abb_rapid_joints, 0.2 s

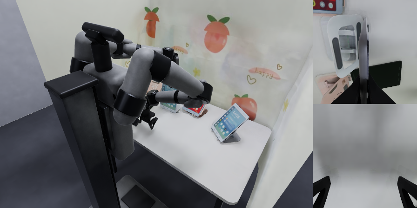R joints -55 25 -96 -111 -51 0 -68, 243 55 25, 6 1 -100, -6 100 0, 89. L joints -66 22 -63 -86 -12 55 -87, 491 59 186, -13 -1 -99, -99 -5 13, 7. Camera -357 -537 751, 63 53 -57, 65 -76 0
T_ROB_R: MoveAbsJ [-55.1,24.5,-96.3,-111.4,-51.0,0.0,-68.2], vmax, fine, tool0;
T_ROB_R: g_MoveTo 89.3;
T_ROB_L: MoveAbsJ [-66.3,22.4,-63.2,-86.2,-11.9,54.5,-86.9], vmax, fine, tool0;
T_ROB_L: g_MoveTo 7.0;

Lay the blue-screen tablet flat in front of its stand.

T_ROB_R: MoveAbsJ [-55.1,24.5,-96.3,-111.4,-51.0,0.2,-68.2], vmax, fine, tool0;
T_ROB_L: MoveAbsJ [-68.3,25.0,-64.2,-90.5,-9.7,56.7,-88.9], vmax, fine, tool0;
T_ROB_L: g_MoveTo 0.0;
